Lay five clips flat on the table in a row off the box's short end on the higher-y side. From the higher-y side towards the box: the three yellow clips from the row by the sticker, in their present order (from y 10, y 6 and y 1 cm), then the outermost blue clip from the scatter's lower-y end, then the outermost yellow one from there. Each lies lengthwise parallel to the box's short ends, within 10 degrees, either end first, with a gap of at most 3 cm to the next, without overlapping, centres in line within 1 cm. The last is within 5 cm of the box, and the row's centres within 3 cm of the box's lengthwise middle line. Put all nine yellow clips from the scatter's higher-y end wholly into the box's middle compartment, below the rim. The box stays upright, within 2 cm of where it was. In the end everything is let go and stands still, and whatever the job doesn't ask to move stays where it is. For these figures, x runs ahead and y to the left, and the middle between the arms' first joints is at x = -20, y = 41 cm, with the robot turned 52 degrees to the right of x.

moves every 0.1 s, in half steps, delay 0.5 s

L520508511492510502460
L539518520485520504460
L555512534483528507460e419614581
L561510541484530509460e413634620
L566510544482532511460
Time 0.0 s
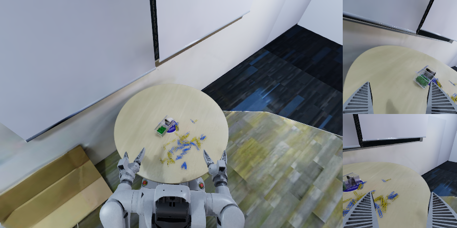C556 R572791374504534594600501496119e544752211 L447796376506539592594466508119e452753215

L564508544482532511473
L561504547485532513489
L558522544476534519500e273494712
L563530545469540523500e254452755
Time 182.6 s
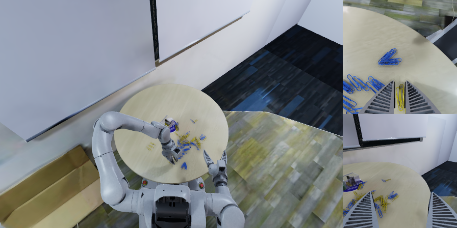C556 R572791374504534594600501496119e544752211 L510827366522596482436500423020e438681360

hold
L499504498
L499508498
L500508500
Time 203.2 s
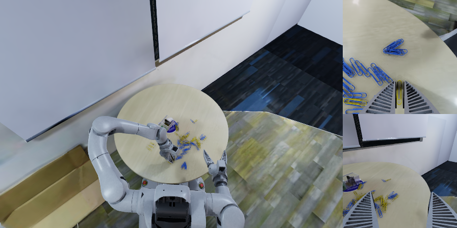C556 R572791374504534594600501496119e544752211 L507829369525596485449500414015e427689361

L499502502
L499502502
L499502502
L499502502
L499502502
L499502502
L499502502
L499502502
L499502502
L499502502
L499502502500500500492
L499502502500500500492
L499502504
hold
L499498502
L499496502
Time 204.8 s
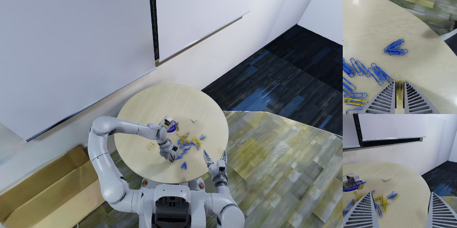C556 R572791374504534594600501496119e544752211 L507829369525596485449500414011e427690361

L499490502
L498482501
L500470515
L500460531
L503472524
L503488510
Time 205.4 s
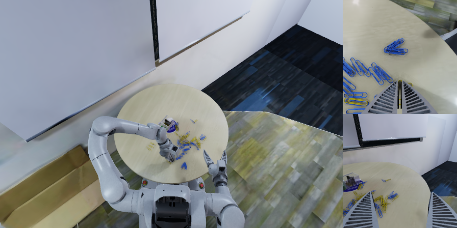C556 R572791374504534594600501496119e544752211 L507829370525596485449500414005e427689360

L502496499
L501496498
L501496498
L501496498
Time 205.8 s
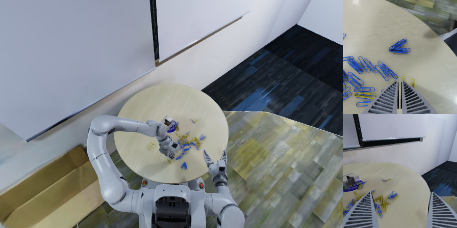C556 R572791374504534594600501496119e544752211 L506824374524596486448500414005e426687360

L501496498
hold
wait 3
L496500487500506500509
L490502474500512500509
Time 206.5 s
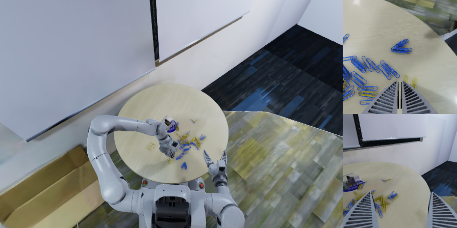C556 R572791374504534594600501496119e544752211 L507823374524596485449500414005e426686359

L486506471500518500505
L487506477502518499500
L490504480502516499500
L492504486501512502500
L493508491501508502500
L495510495500506500500
L495512495500506500500
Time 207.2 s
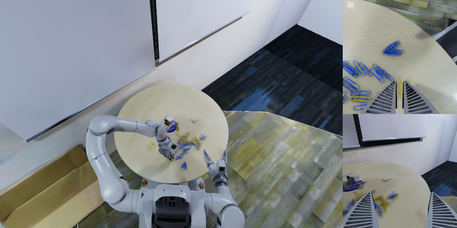C556 R572791374504534594600501496119e544752211 L505824369523596483440500420013e425686359

L495512495502506501500
L495512495
L494512493500506500500
L495510497
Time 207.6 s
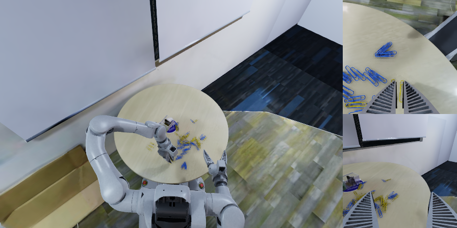C556 R572791374504534594600501496119e544752211 L504824366522596481435500424013e425686359

L498506501
L497504503
L496504501
L496504501
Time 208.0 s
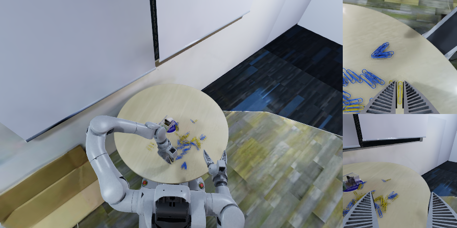C556 R572791374504534594600501496119e544752211 L503826365522596481433500426013e426686359

L497504503
hold
hold
hold
hold
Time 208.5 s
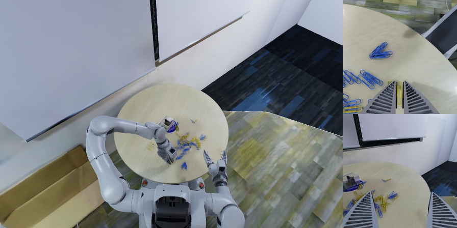C556 R572791374504534594600501496119e544752211 L503826365522596480433500426013e426687359

L500504500
L498508501
L498510501
L501508502
L502508501
L502506501
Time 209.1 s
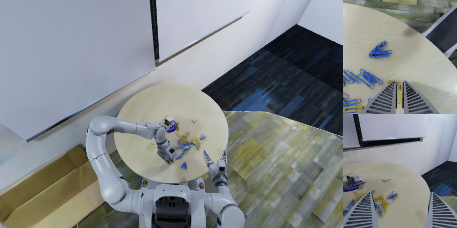C556 R572791374504534594600501496119e544752211 L503827365521596480432500426013e426687359

L501504502
L501504502
hold
hold
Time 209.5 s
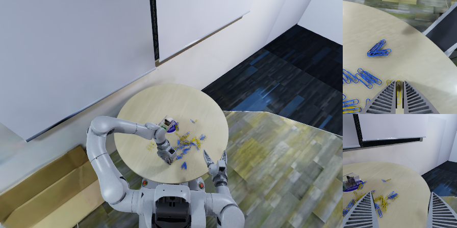C556 R572791374504534594600501496119e544752211 L503829365521596480432500426013e426688360

hold
L501502502
hold
hold
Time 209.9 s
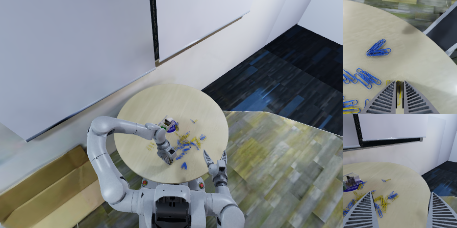C556 R572791374504534594600501496119e544752211 L502829365521596480432500426013e426689360

hold
hold
hold
hold
L501502502
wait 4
L500502500502498499494
L500502500502498499494
hold
L501500504
hold
L498496501
L498488501
L498482501
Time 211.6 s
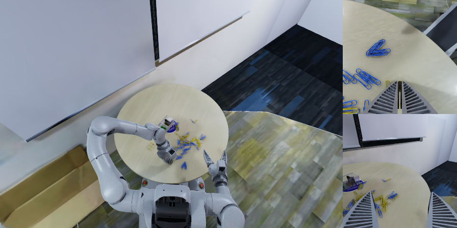C556 R572791374504534594600501496119e544752211 L503829365522596481433501426004e426689360

L501470516
L503460532
L505472526
L502488508
L501496498
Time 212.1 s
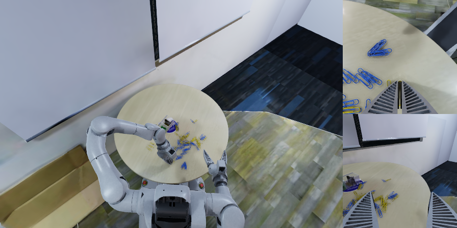C556 R572791374504534594600501496119e544752211 L503828366522596481432501426004e426688360

L501496498
L501496498
L501496498
L501498498
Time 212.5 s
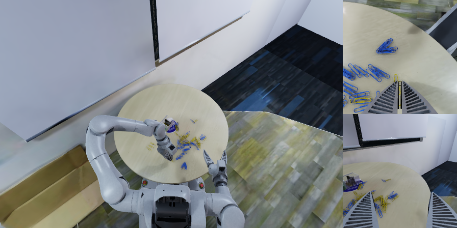C556 R572791374504534594600501496119e544752211 L503824370522596482433501426004e425686359

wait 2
L504492520
L505488538
L506486557502498499500
L506484565503498497500
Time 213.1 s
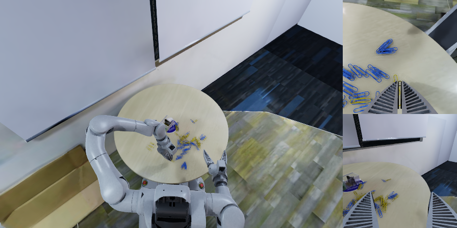C556 R572791374504534594600501496119e544752211 L503823370522596481433501426004e426685359

L506488550
L505490553504500499500
L503486563506498498500
L504484574505498496500e502518508
L502492545e500516506
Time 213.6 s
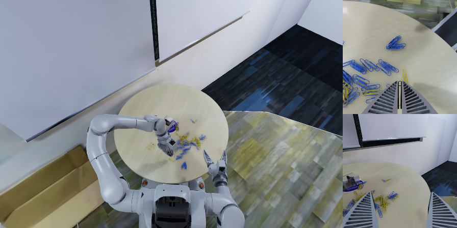C556 R572791374504534594600501496119e544752211 L504819380523596482434502425004e427685359

L499498542504498499500
L502490560506496498500
L504484574505496496500
L502492545
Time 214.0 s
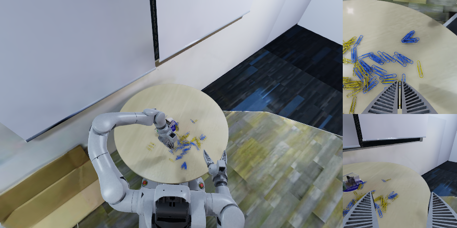C556 R572791374504534594600501496119e544752211 L506815392526595485435506424004e428686360

L500494544504500499500
L500490560506500498500
L500486573506498498500
L500494546
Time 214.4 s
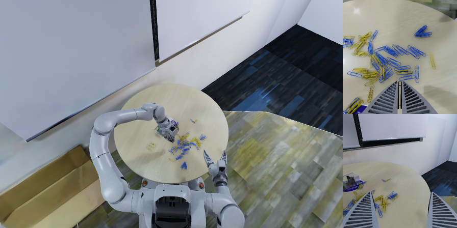C556 R572791374504534594600501496119e544752211 L507813403529595489437509423004e430689361

L496498545504498499500
L490494559506498498500
L487492570506498498500
L492498544
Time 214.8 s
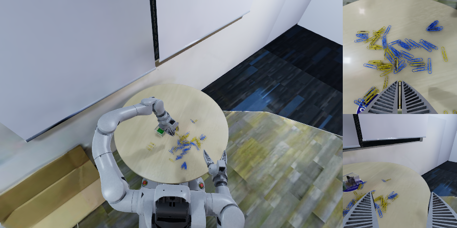C556 R572791374504534594600501496119e544752211 L507809415531595492439513422004e433691363

L480506541504498499500
L467508553506498498500
L460510557504498499500
L474510534
